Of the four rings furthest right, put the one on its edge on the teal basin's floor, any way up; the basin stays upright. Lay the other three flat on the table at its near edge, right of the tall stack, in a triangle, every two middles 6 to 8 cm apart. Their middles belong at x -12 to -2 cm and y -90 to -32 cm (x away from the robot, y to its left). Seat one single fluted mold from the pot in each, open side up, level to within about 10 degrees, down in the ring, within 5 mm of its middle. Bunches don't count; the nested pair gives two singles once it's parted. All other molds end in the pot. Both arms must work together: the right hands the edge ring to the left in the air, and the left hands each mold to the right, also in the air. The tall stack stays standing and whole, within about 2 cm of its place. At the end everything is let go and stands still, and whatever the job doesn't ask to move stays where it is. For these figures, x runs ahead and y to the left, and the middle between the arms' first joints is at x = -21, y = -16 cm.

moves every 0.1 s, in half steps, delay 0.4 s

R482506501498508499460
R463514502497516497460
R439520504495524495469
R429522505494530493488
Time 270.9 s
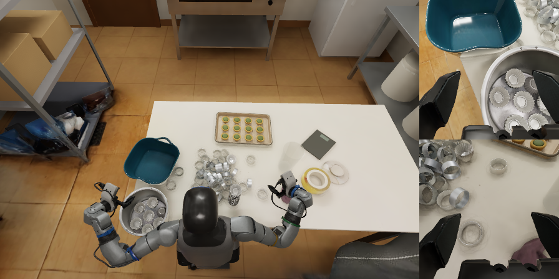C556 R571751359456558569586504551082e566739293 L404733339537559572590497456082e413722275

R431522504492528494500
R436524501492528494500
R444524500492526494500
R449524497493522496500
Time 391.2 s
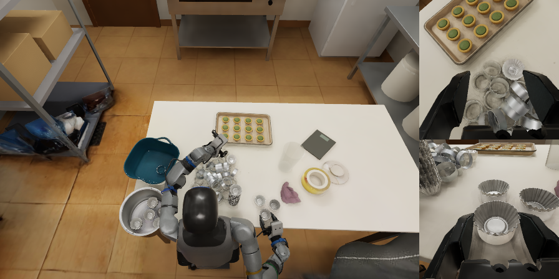C556 R559771326476519595597502524052e540739258 L510738399547565560568517429060e458713345

hold
R501488496
R501476489
R504448484
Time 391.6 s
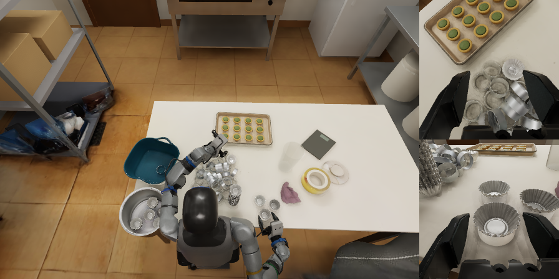C556 R559771326476519595597502524062e540739258 L510738399547565560568517429060e458713345

R506426482
R504428491
R502440499
R503464503
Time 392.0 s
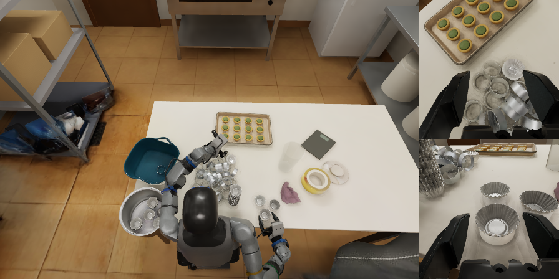C556 R559769324476520595597503524062e540736256 L510738399547565560568517429060e458713345

R502484501
R504496501
R504498499
R504498499
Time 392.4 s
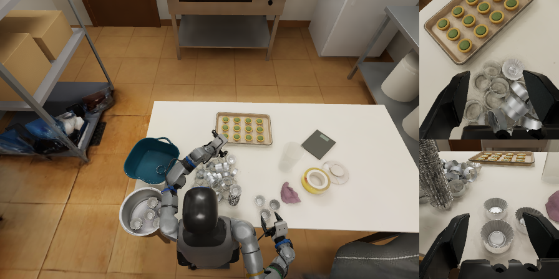C556 R559758322475519595597503525062e540728253 L510738399547565560568517429060e458713345

R504498499
hold
hold
hold
hold
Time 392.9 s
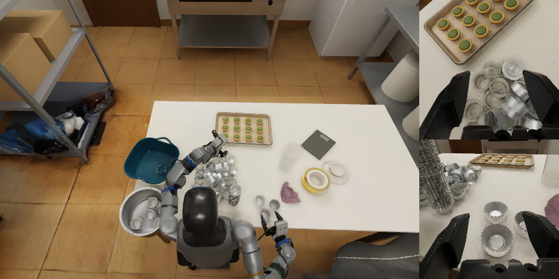C556 R559756323475519595597503525062e540727253 L510738399547565560568517429060e458713345

hold
hold
hold
hold
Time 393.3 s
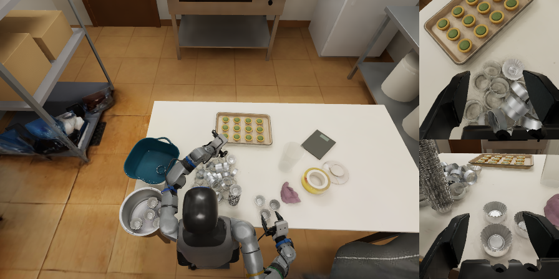C556 R559756323475519595597502525062e540727253 L510738399547565560568517429060e458713345

hold
hold
hold
hold
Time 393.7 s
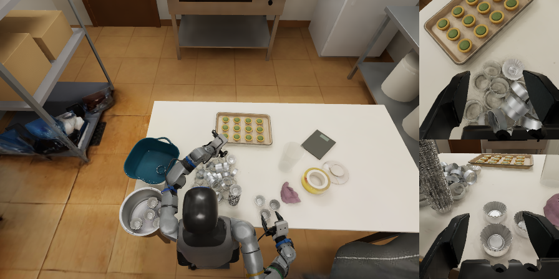C556 R559756323475519595597502525062e540727253 L510738399547565560568517429060e458713345

hold
hold
hold
hold
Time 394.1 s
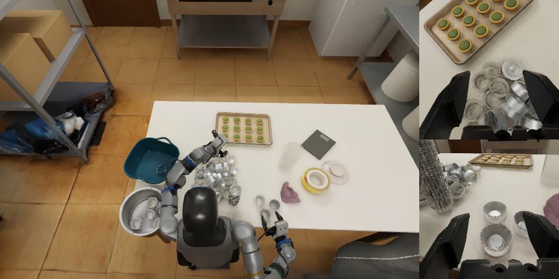C556 R559756323475519595597502525062e540727253 L510738399547565560568517429060e458713345

done
